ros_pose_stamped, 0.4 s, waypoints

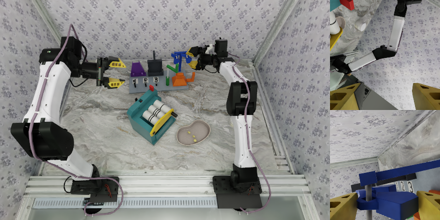R 637 -133 138, 44 84 -31, -17 -26 -95, 59. L 336 156 353, 13 -94 -31, 56 -19 81, 49. Camera -112 -3 855, 50 1 -86, 0 -100 -1
right_pose: {position: {x: 0.6372, y: -0.1334, z: 0.1383}, orientation: {x: -0.783, y: 0.205, z: -0.129, w: 0.573}}
right_gripper: {position: 0.0588}
left_pose: {position: {x: 0.3357, y: 0.1564, z: 0.3529}, orientation: {x: 0.761, y: 0.276, z: -0.120, w: 0.574}}
left_gripper: {position: 0.0490}

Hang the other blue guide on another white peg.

right_pose: {position: {x: 0.6347, y: -0.1324, z: 0.1386}, orientation: {x: -0.784, y: 0.203, z: -0.122, w: 0.574}}
right_gripper: {position: 0.0171}
left_pose: {position: {x: 0.3355, y: 0.1562, z: 0.3528}, orientation: {x: 0.762, y: 0.276, z: -0.121, w: 0.574}}
left_gripper: {position: 0.0499}
